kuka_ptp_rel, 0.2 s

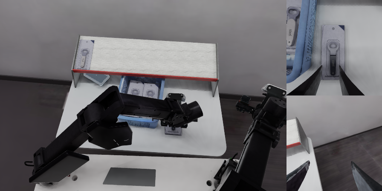R joints -32 46 23 -8 -8 -4, 258 -443 205, 78 -35 -52, -41 -91 -1, 88. L joints -67 138 106 -42 -27 -63, 260 -143 59, 47 -5 -88, -3 -100 4, 35. Camera -215 -36 943, 55 2 -83, 5 -100 1

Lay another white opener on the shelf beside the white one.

L: PTP_REL {A1 2.12, A2 -4.77, A3 -2.71, A4 -0.70, A5 0.40, A6 3.55}
L: GRIP(35.8)
